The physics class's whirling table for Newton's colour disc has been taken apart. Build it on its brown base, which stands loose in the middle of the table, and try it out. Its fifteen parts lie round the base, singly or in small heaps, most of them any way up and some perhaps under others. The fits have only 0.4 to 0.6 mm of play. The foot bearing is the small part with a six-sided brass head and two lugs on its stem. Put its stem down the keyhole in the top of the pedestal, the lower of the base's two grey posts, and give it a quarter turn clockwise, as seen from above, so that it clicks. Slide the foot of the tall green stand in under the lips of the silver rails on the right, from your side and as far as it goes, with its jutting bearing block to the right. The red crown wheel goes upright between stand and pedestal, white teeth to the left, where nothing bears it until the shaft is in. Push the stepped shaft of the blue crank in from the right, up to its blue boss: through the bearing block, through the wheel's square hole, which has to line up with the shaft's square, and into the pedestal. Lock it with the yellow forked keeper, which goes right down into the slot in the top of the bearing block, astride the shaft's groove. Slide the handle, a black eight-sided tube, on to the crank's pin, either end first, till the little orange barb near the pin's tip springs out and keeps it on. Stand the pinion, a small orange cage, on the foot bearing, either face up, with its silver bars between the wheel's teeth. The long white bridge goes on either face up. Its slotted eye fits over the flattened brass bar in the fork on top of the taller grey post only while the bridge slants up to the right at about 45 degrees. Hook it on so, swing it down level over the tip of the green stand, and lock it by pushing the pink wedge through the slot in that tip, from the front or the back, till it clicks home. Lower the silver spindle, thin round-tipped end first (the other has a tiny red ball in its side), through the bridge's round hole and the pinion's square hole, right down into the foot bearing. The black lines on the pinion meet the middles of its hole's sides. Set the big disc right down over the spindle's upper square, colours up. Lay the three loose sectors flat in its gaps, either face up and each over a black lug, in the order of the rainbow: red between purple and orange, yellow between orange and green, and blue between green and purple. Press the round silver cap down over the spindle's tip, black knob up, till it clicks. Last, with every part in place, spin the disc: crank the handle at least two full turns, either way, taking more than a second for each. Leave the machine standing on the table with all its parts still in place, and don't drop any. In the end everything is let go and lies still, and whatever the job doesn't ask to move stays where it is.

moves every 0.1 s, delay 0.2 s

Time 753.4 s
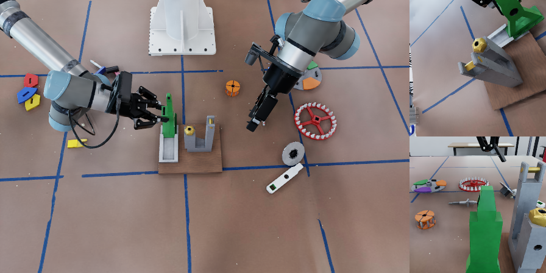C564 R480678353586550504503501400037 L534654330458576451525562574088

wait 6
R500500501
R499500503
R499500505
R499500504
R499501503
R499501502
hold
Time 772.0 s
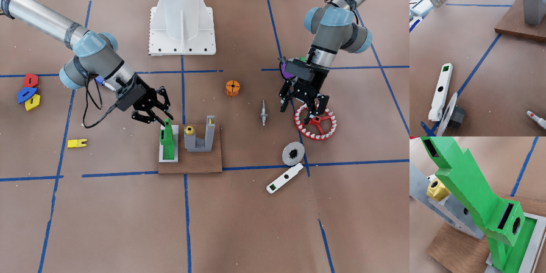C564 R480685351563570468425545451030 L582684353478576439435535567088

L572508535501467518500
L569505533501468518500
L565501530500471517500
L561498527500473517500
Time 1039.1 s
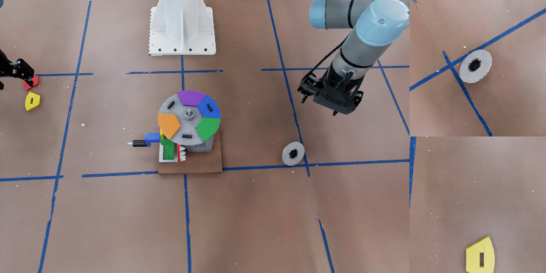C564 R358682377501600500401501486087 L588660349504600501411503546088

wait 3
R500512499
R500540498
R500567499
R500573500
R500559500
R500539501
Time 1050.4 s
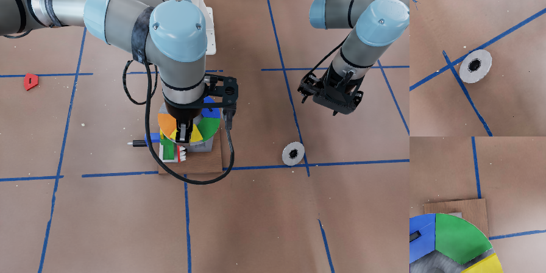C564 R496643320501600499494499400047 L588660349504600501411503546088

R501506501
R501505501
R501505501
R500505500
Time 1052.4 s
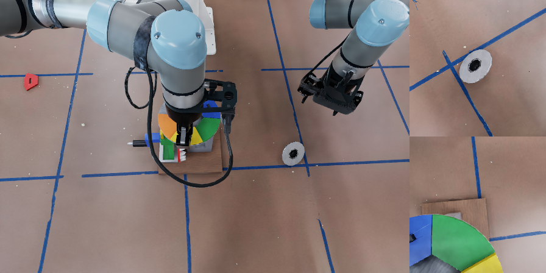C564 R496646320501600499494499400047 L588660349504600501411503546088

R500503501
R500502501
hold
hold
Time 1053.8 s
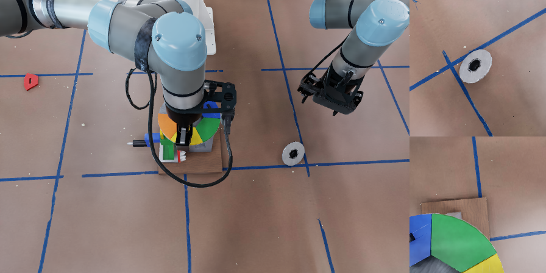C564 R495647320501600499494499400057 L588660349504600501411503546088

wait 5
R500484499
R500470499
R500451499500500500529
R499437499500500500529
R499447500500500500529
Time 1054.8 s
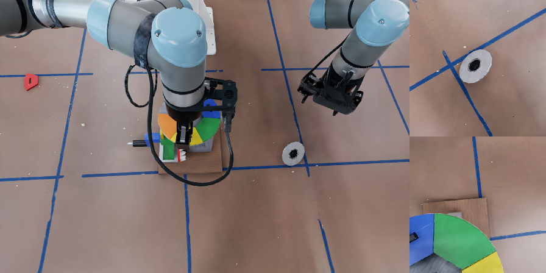C564 R496641320501600499494499400057 L588660349504600501411503546088

R499462500500500500529
R499478500500500500519
R499489500
R500495500
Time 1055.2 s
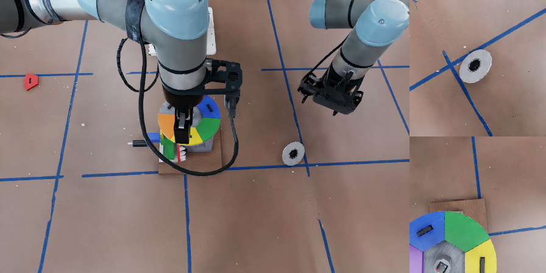C564 R495631320501600499494499400086 L588660349504600501411503546088

R500497499
hold
hold
hold
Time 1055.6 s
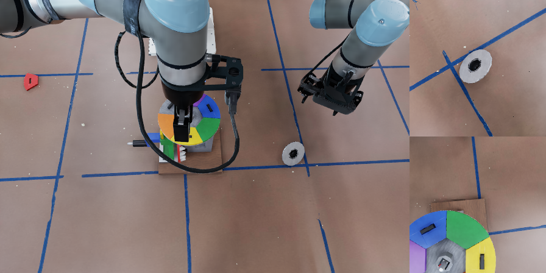C564 R495629320501600499494499400086 L588660349504600501411503546088

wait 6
R492508505500502500500
R472525517500507500500
R444546535500514500500
R417563556501521500500
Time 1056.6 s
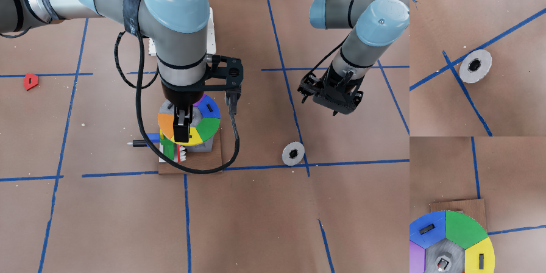C564 R494630320501600499493499400086 L588660349504600501411503546088

R428553550501518500500
R417552560501521500500
R417543562500520500500
R427533556500518500500
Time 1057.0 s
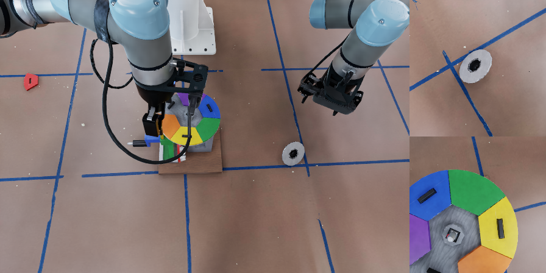C564 R477643331501600500478500403086 L588660349504600501411503546088

R446522542500513500500
R466513527500508500500
R482506516500504500500
R491503508
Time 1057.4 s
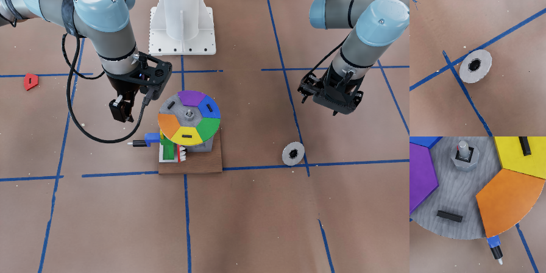C564 R460651343501600499464500407086 L588660349504600501411503546088

R496502505
R498501503
R500501502
hold
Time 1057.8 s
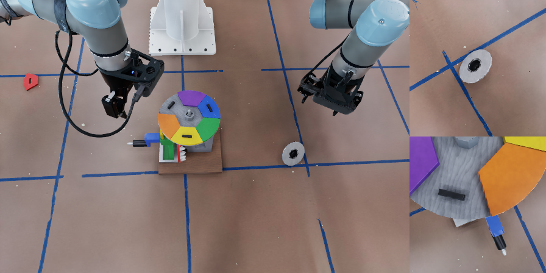C564 R459652345501600499463500407086 L588660349504600501411503546088

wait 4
R498502500
R490510502500503500500
R478523506500506500500
R462538511500510500500
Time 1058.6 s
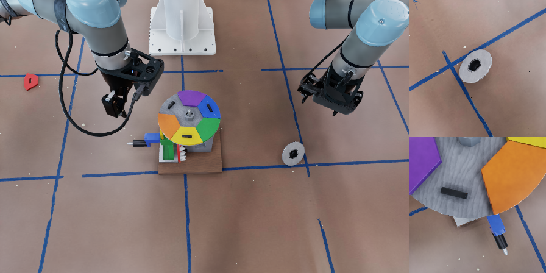C564 R458653345501600499463500407086 L588660349504600501411503546088

R446551518501514500500
R429562525501518500500
R413568533501522500500
R399571541500525500500
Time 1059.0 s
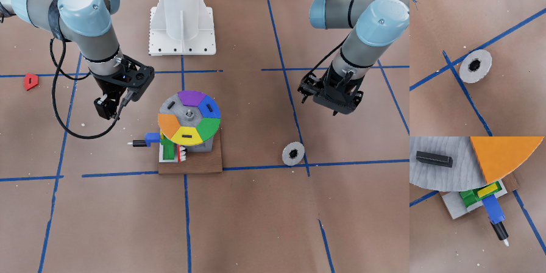C564 R446664349501600500453500412086 L588660349504600501411503546088

R419554534500520500500
R411550541500522500500
R403546547500523500500
R389543556500526500500
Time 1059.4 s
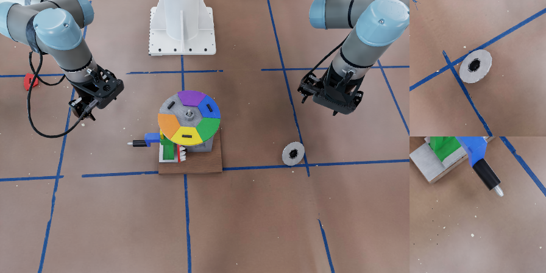C564 R427678356501600500439500421086 L588660349504600501411503546088

R410531546500521500500
R404524551501523500500
R400516555501524500500
R393508561501526500500
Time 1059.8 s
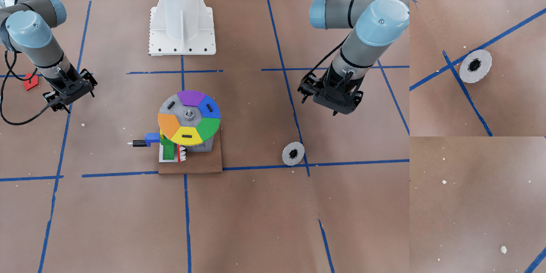C564 R401688369501600500423500436086 L588660349504600501411503546088

R389500565500528500500
R393491564500528500500
R402483561500526500500
R414477554500524500500
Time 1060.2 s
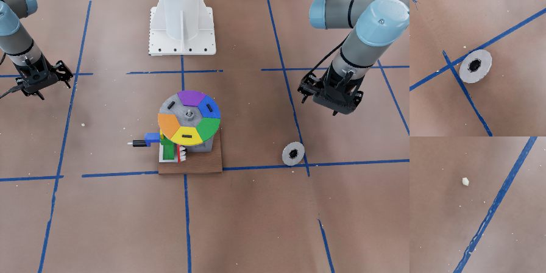C564 R378690382501600500412501452086 L588660349504600501411503546088

R428475546500520500500
R443477537500516500500
R459481527500512500500
R474487517500508500500
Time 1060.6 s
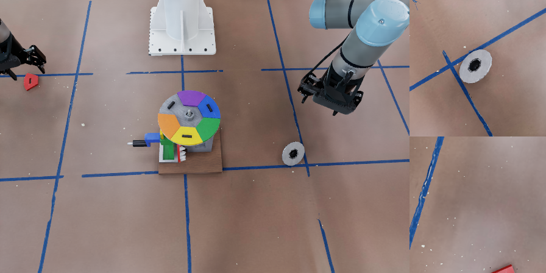C564 R358685394501600500405501470086 L588660349504600501411503546088

R485492510500505500500
R492495505
R496497502
R498498501
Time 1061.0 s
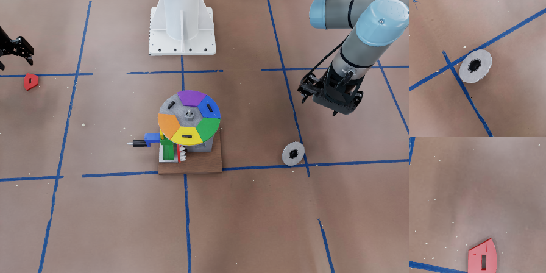C564 R352682398501600500403501476086 L588660349504600501411503546088

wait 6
R500513499
R499541499
R500569500
R500575501
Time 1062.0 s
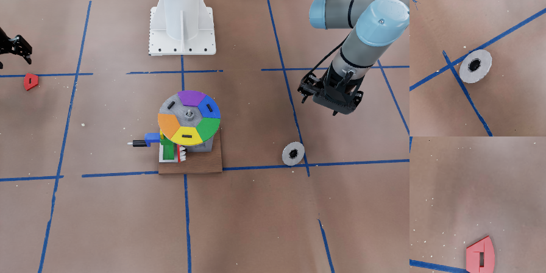C564 R351683399501600500403501476086 L588660349504600501411503546088

R501561501
R501540501
R501523501
R501512501
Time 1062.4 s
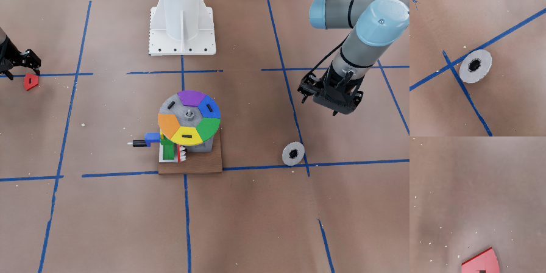C564 R351700399501600500403501476086 L588660349504600501411503546088

R501506501
R501503501
hold
hold
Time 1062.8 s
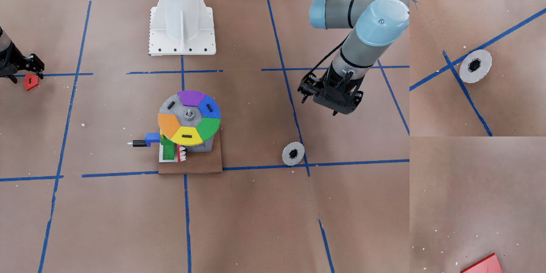C564 R351702399501600500403501476086 L588660349504600501411503546088

hold
hold
hold
R500499499500500500460
R500500499500500500460
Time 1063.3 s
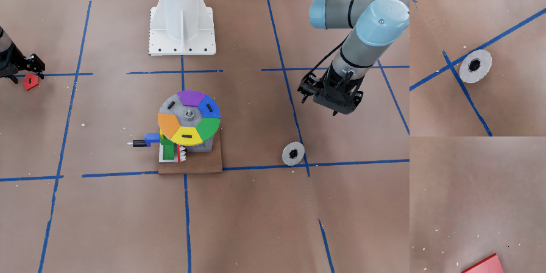C564 R351702399501600500403501476086 L588660349504600501411503546088

R500500499500500500460
R500500500
R500500500500500500460
R500500500500500500460
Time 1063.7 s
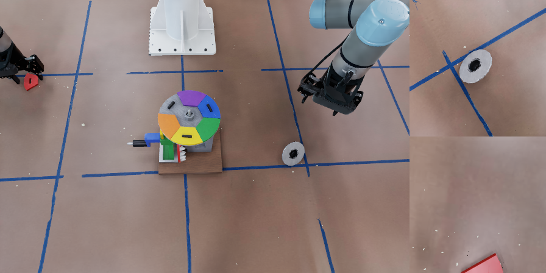C564 R351702399501600500403501476054 L588660349504600501411503546088

R500500500500500500460
R500500500500500500460
R500500500500500500460
hold
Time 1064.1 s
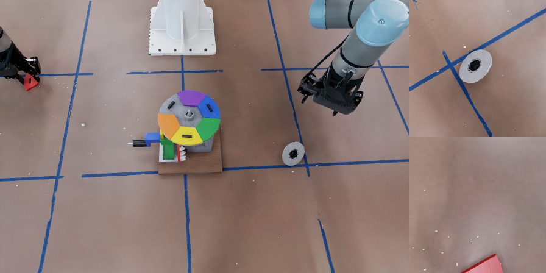C564 R351702399501600500403501476047 L588660349504600501411503546088

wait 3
R500497500
R500494500
R500487500
R499481500
R498471501
R498462501
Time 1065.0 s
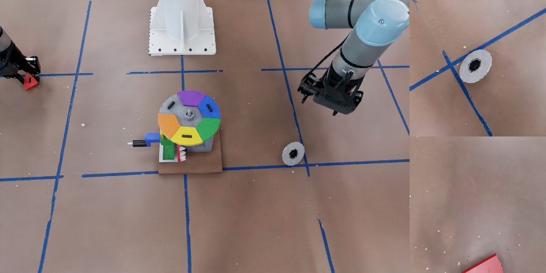C564 R351699399501600500403501476047 L588660349504600501411503546088

R503451499
R508443497
R512437495
R515433493
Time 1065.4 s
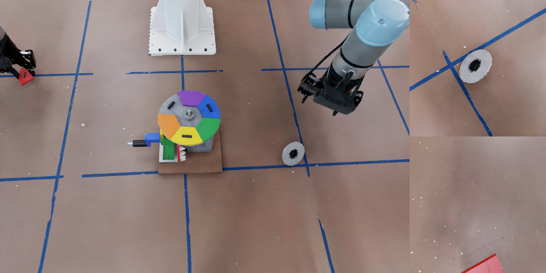C564 R352690398501600500403501476047 L588660349504600501411503546088

R516431493
R517430492
R517430493
R518430493
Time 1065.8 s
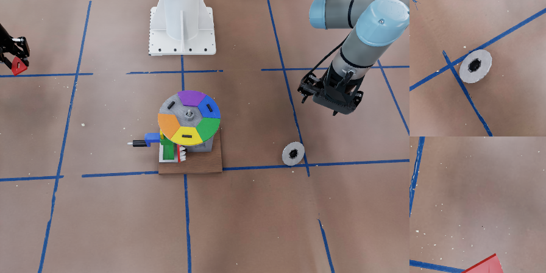C564 R356672396501600500403501476047 L588660349504600501411503546088

R513447495
R508463497
R504479498
R502489499
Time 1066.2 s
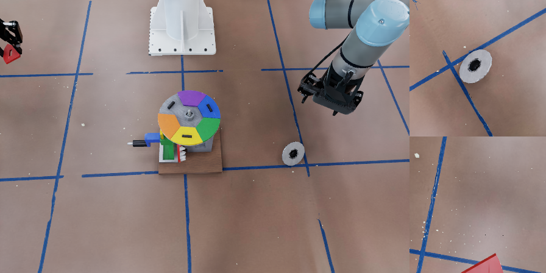C564 R360659395501600500403501476047 L588660349504600501411503546088

R501495500
R500498500
hold
hold
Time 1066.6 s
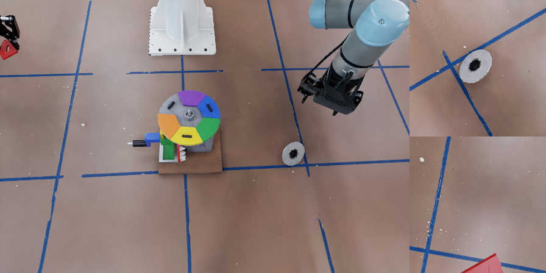C564 R360657395501600500403501476047 L588660349504600501411503546088

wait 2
R502502498500501500490
R507506493500503500490
R516511485500505500490
R527517475500508501490
R541522464500511501490
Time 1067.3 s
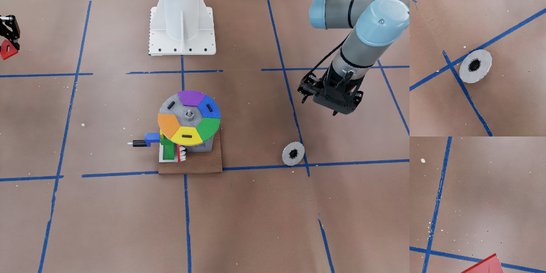C564 R361657394501600500403501477047 L588660349504600501411503546088

R555524453500514501490
R569523444500517500490
R583518437500520500490
R596510433500521500490
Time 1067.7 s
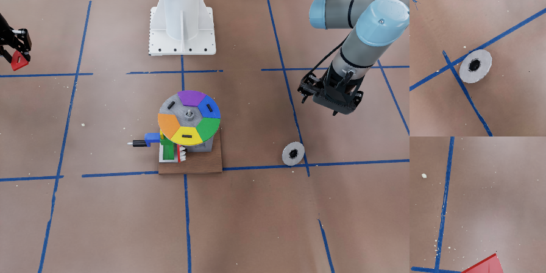C564 R372663385500600500401500487047 L588660349504600501411503546088

R607500431500523500490
R585496447500517500490
R590486448500518501490
R594477450500518501490
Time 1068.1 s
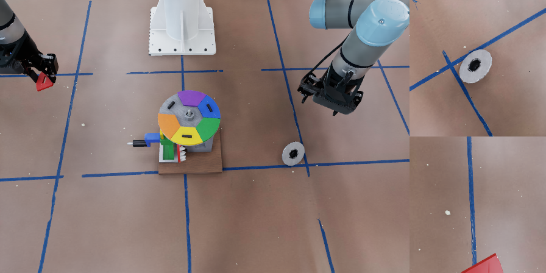C564 R397665368500600500400500506047 L588660349504600501411503546088

R603466449500520501490
R608455451500520500490
R606447456500520500490
R598444463500518500490
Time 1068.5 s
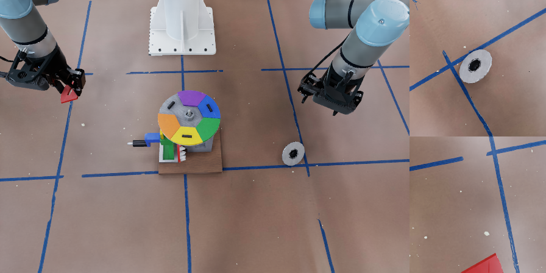C564 R418660357500600500402500519047 L588660349504600501411503546088

R585445471500516500490
R569451479500513500490
R550462486500510500490
R532475491500506500490
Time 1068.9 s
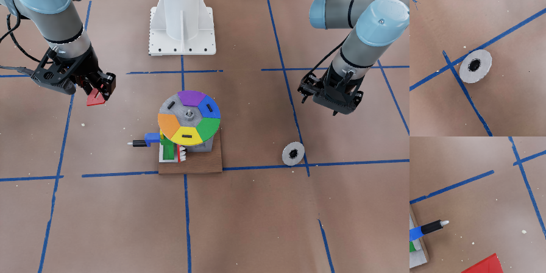C564 R441647349500600500406500533047 L588660349504600501411503546088

R518485495500504500490
R509492497
R504496498
R502498499
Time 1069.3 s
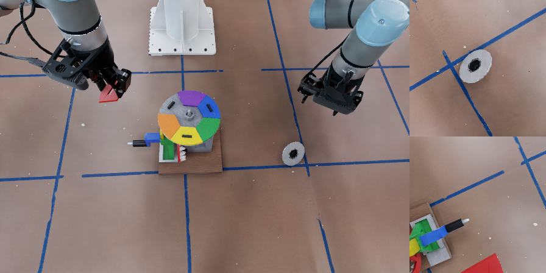C564 R449641347500600500407500538047 L588660349504600501411503546088

hold
hold
hold
hold
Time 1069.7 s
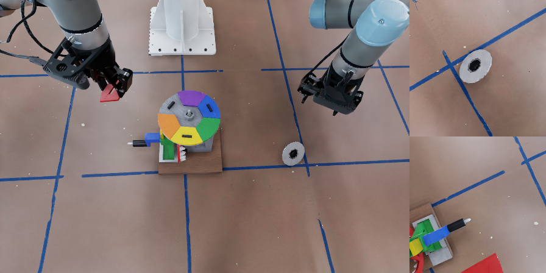C564 R449640347500600500408500539047 L588660349504600501411503546088

hold
R510502497500502500490
R536504492500506500490
R571506486500511500490
R602506484500516500490
R616503486500518500490
R604501490500516500490
R576499495500512500490
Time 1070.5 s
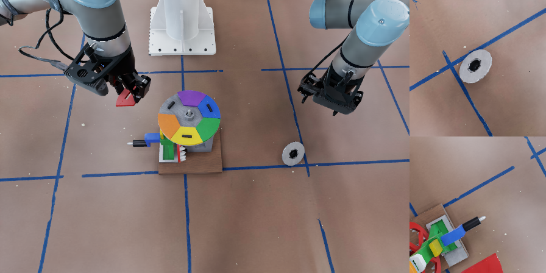C564 R466641343500600500412500548047 L588660349504600501411503546088

R548499499500507500490
R526500500500504500490
R513500501
R507500501
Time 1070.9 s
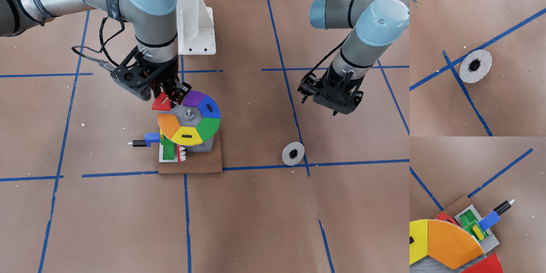C564 R484641342499600500417500556047 L588660349504600501411503546088

R504500501
R502501501
hold
hold
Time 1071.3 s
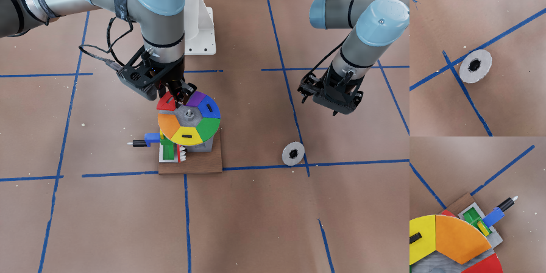C564 R485641342499600500418500557047 L588660349504600501411503546088

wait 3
R498500500501499500490
R497499500
R498500500
R498501500
R498501499
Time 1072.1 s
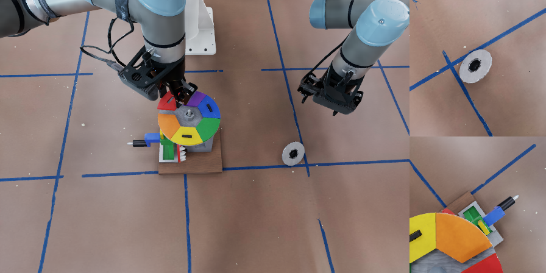C564 R485642342500600500417500556047 L588660349504600501411503546088

R499502499
R499503499
R500503499
R500503499
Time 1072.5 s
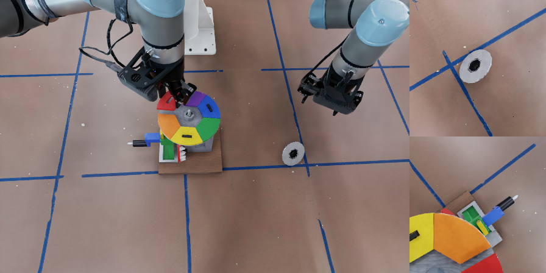C564 R485642342500600500417499556047 L588660349504600501411503546088

R500504499
R500504500
R500505500
R500505500
